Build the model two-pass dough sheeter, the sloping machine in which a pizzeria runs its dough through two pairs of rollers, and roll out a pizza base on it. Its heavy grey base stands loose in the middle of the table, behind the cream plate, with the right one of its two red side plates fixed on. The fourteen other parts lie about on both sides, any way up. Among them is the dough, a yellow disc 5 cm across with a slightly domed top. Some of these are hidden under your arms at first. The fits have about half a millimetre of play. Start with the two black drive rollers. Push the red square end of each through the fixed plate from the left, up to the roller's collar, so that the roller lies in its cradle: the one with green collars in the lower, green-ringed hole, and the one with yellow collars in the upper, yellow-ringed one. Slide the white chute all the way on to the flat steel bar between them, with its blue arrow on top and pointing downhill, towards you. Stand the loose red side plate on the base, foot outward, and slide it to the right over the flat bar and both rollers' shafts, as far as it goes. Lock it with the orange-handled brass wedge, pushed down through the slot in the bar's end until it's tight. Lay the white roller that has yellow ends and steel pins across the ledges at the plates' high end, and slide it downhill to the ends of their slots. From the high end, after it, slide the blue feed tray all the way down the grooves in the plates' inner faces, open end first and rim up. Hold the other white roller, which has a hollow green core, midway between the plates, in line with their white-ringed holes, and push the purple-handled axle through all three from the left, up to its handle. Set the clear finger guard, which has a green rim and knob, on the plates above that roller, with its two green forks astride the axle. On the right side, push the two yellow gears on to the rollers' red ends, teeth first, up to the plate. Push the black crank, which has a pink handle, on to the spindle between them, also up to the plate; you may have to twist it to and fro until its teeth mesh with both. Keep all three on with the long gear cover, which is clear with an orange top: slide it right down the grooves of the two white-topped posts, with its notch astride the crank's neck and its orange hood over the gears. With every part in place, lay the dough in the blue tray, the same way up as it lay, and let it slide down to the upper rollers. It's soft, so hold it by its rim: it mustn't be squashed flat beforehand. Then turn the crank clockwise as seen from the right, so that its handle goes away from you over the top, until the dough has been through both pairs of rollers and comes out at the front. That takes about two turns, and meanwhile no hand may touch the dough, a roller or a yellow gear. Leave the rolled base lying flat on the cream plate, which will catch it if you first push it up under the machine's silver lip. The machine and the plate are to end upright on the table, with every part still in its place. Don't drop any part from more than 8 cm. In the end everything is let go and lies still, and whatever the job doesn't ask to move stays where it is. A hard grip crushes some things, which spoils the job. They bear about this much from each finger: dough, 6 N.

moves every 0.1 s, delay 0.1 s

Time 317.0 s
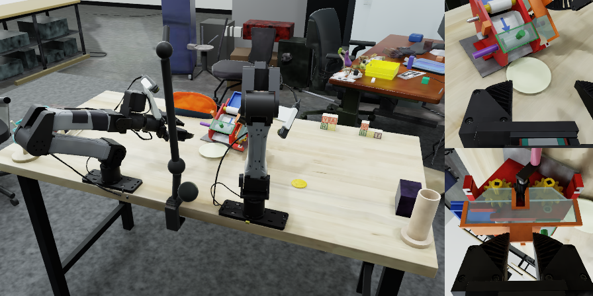C530 R523649572482571568458557429032 L474653555587532539542498409092

R508511497498502498490
R508511497498502498490
R508511497498502498490
R508511497498502497490
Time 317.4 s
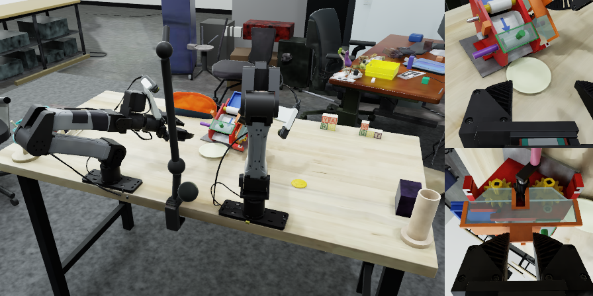C530 R523649572481571568458557429032 L474653555587532539542498409092

R507511497498502497490
R507511497498502497490
R503500494499501499490
R499490491499499500490
R507488485
R513486482501499500490
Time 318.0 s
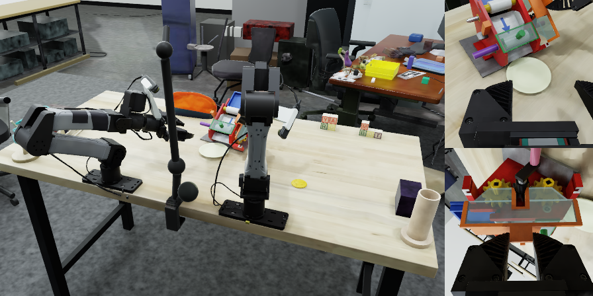C530 R523650571481572566458555428032 L474653555587532539542498409092

R515483485504500500490
R504486492504498500490
R493494495502496501490
R490502497501496501490
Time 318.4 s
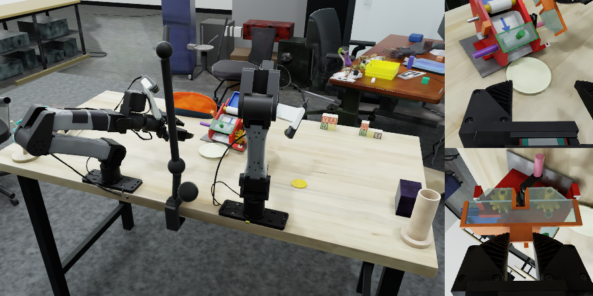C530 R529647569484571568457557430032 L474653555587532539542498409092

R490504498500497501490
R491505497500497502490
R491508497499497502490
R490510498498497502490
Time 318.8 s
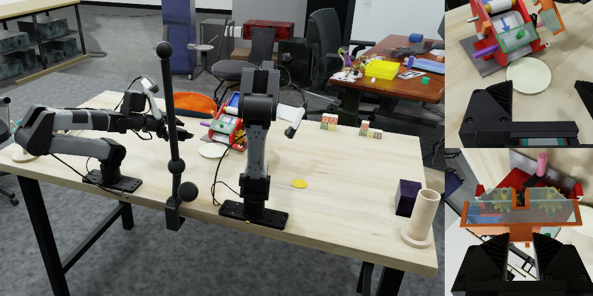C530 R529648570484570570457559431032 L474653555587532539542498409092

R490510498498497502490
R490508497498497502490
R490506496498498502490
R489506496499498502490
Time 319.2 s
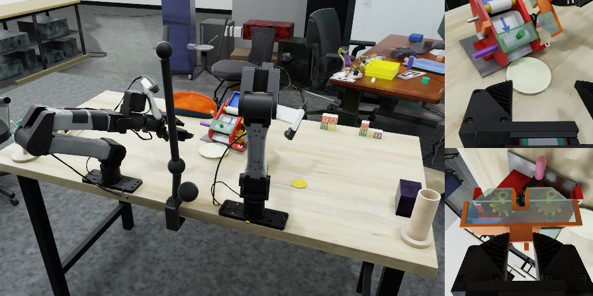C530 R529649571484571569457558430032 L474653555587532539542498409092

R490505496499498502490
R491505495498498502490
R491504495498498502490
R491503495498498502490
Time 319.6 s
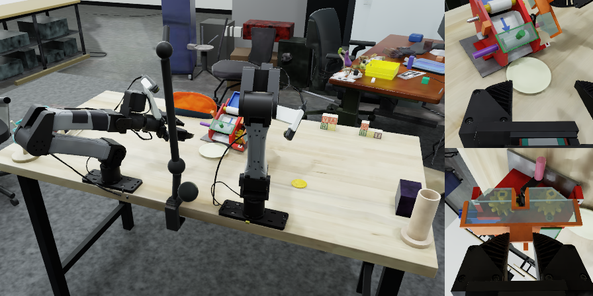C530 R528650572483570569458558430032 L474653555587532539542498409092

R491503495499498502490
R493502495
R494502496
R495498498
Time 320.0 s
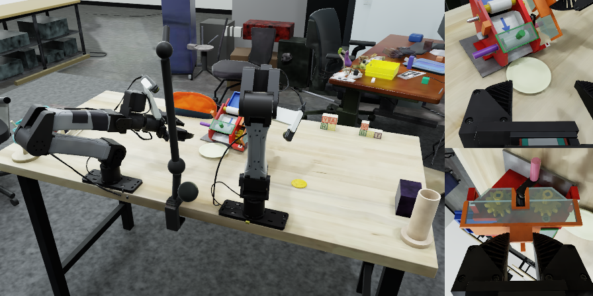C530 R528651571483571568458557430032 L474653555587532539542498409092

R496498498
R496497498
R496497498
R497496499
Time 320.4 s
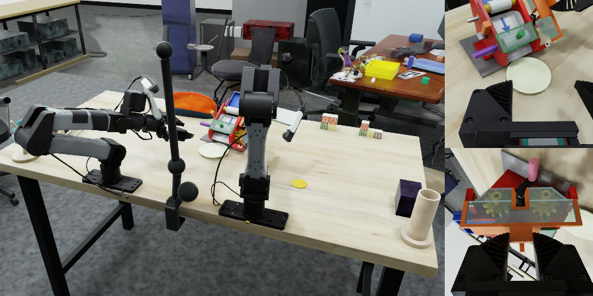C530 R527652570483572568458557429032 L474653555587532539542498409092

R497497500
R498497500
R498497500
R498497501
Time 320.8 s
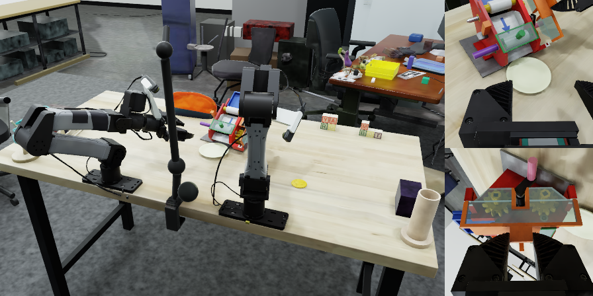C530 R527651570483572568458557429032 L474653555587532539542498409092

R498498501
R498498501
R498498501
R498498501
R498498501
R498498501
R498498501
R498498501
R498498501
R497497502
R496496503
R494496503502499501490
R493496504
R491497505501498501490
R490497505502498502490
R488497506502497502490
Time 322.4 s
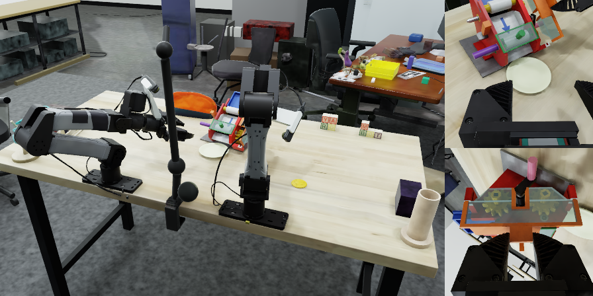C530 R527651570483572568457557430032 L474653555587532539542498409092

R487497506502497503490
R487499507502497503490
R488501508501497503490
R489502508501496502490
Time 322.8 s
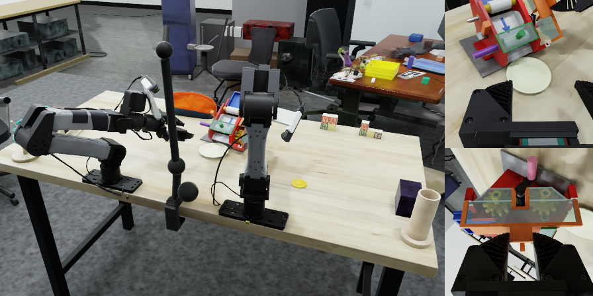C530 R527651570484572568456557430032 L474653555587532539542498409092

R489504509501496502490
R489504509501496502490
R490505508500496502490
R500509503
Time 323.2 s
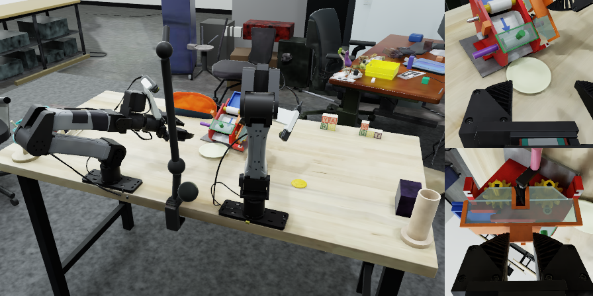C530 R524650572480569570458558430032 L474653555587532539542498409092

R500509503
R500509504
R500509504
R501507503
R501502503
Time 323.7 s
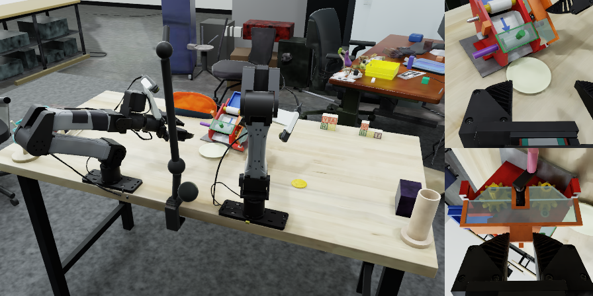C530 R524652572480571568458556429032 L474653555587532539542498409092

R501500503
R501500503
R501499503
R501499502
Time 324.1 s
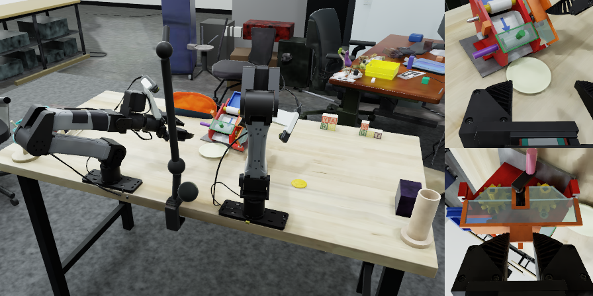C530 R524652572480571568458556429032 L474653555587532539542498409092

R503499503501501499490
R505500503
R507500503501502498490
R509499503501503498490
R510501504500503498490
R511502504500503498490
R512502505500504498490
R512503505500504498490
R513504506500504497490
R514506506500504497490
R515508507500505497490
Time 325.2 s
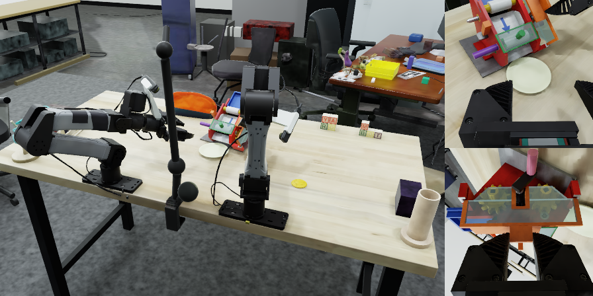C530 R524653573480571568458556429032 L474653555587532539542498409092

R500500500500500500490
R500500500
hold
hold
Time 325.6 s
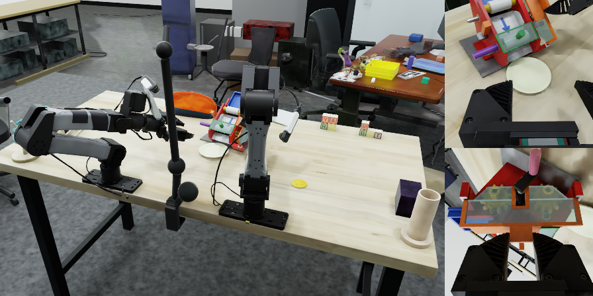C530 R524652573480570568458557429032 L474653555587532539542498409092

R506502499499502499490
R509503498499503499490
R512504498498504498490
R512505498498504498490
R513505497498505498490
R515506497498505498490
R516507497497506497490
R516507496497506497490
R517508496497506497490
R519508496497507497490
R519509496496507496490
R521510495496508496490
R521510496496508496490
R520510496496508496490
R520510496496508496490
R520510496496508496490
R520510496496508496490
R521510496496508496490
R520509496496507496490
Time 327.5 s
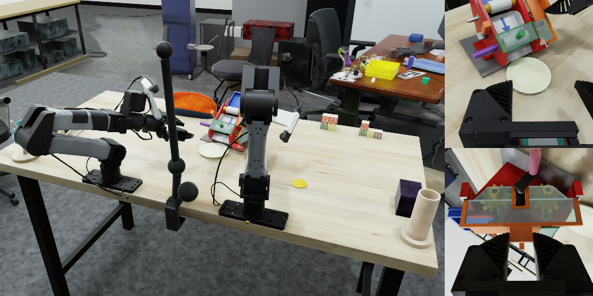C530 R524652573479570568458557429032 L474653555587532539542498409092

R519509496496507496490
R517507497497507496490
R517506497498507495490
R516506498498507495490
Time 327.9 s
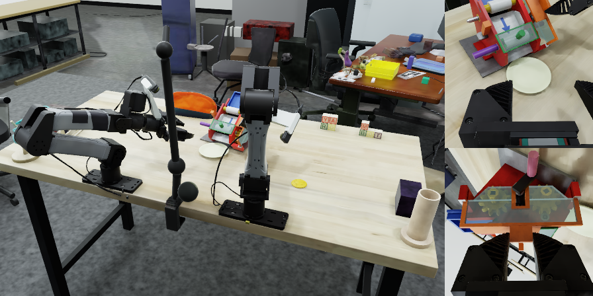C530 R525653573479571568458556429032 L474653555587532539542498409092

R515507499498506496490
R514508500498505496490
R513509501499505496490
R513510502499504497490
R514513503499505497490
R514515504499504496490
R513513502499504496490
R513512501499504496490
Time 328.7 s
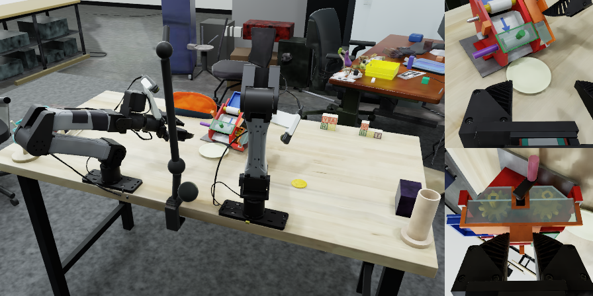C530 R525655575479571567457555428032 L474653555587532539542498409092

R513513501499504496490
R513513500499504496490
R513513500499504497490
R514513500499504497490
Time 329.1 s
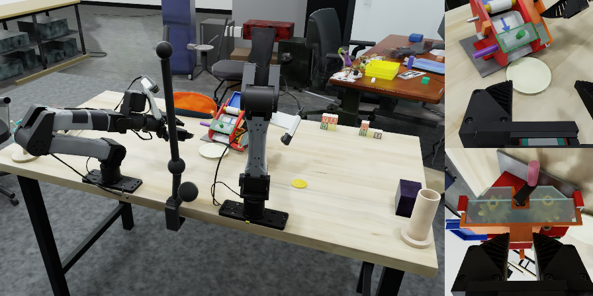C530 R526657576479571567457555428032 L474653555587532539542498409092

R513513500499504497490
R514515501499504496490
R515518502499504496490
R500500500500500500490
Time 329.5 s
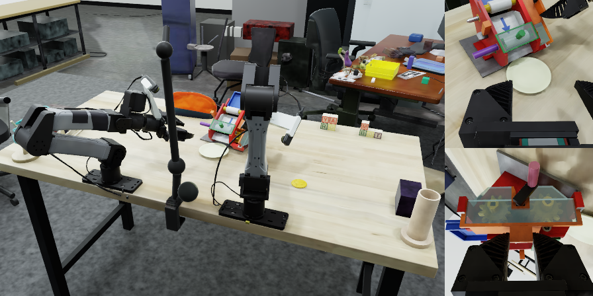C530 R526657576478571567457555428032 L474653555587532539542498409092

R500500500
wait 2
R501501502501500499490
R501502502
R501504502
R501505502
R501507502502500499490
R501508502
R501508502
R500500500500500500490
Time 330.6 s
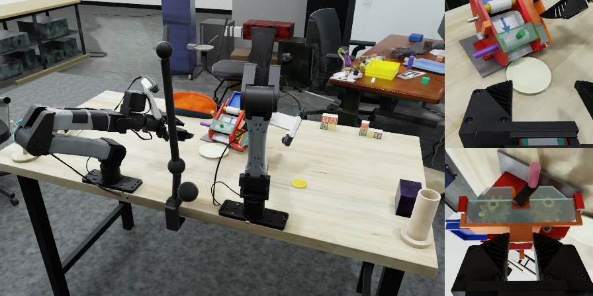C530 R526657576478570568458556429032 L474653555587532539542498409092

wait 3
R500495501502500500490
R500490501503499501490
R500491501503499501531
R500491501503499501531
R499491502504499500525
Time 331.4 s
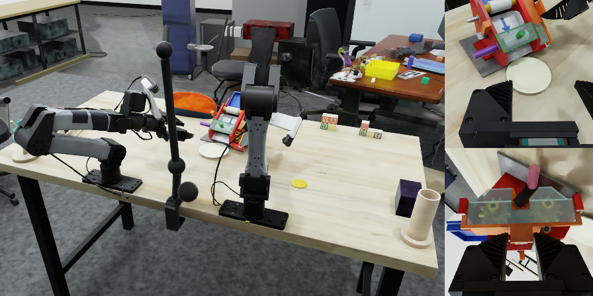C530 R530658575482571568455556430061 L474653555587532539542498409092

R486488503505495502500
R483481496504493503500
R483473489504492503500
R488460481506492502500
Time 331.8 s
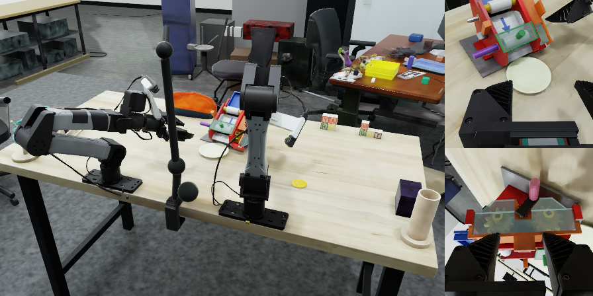C530 R531659572484574565454553429061 L474653555587532539542498409092

R494447479509491501500
R506456471505488490500
R514471464501485480500
R520490460495480473500
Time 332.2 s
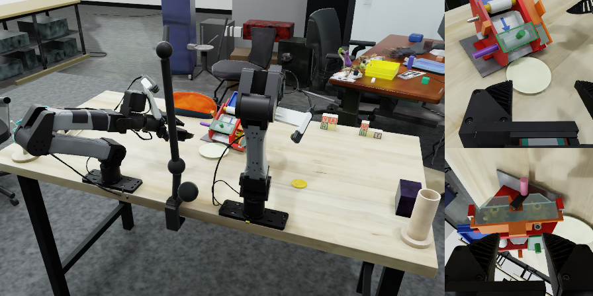C530 R536651560488578561459552425061 L474653555587532539542498409092

R526500459491477470500
R529506459487472471505
R531508459484469473505
R532507459483465477500
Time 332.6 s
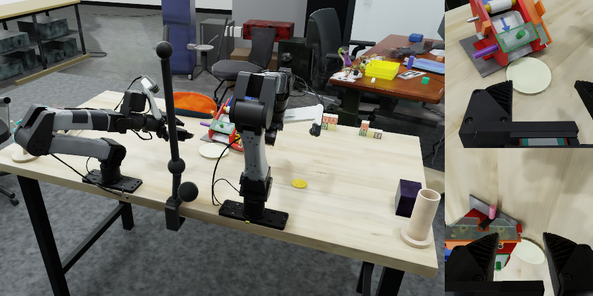C530 R547657541500592540485539409066 L474653555587532539542498409092

R533509460482462481500
R533510461481461486500
R532510463482460491500
R529508468485462496500
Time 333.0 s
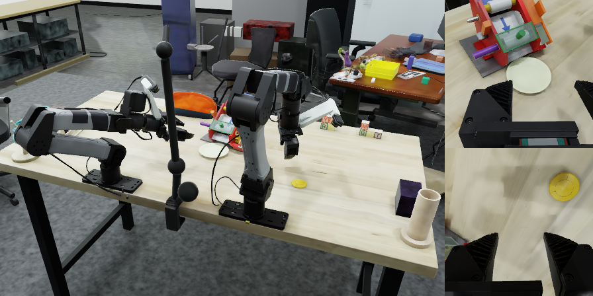C530 R559662523504599514515513402066 L474653555587532539542498409092

R526508472487464499500
R518511483491469501500
R513515491495474501500
R505517500499481502500
